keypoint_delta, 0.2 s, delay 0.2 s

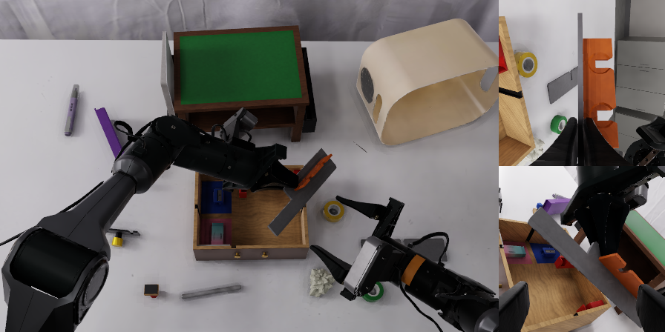R 129 799 298, -75 26 61, 43 -50 75, 80. L 65 810 381, 86 51 -4, 51 -86 -5, 4. Camera 972, 0 89 45, 100 0 0

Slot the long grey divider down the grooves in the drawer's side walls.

R502498505497499498503494503 L488487504484525481488513494
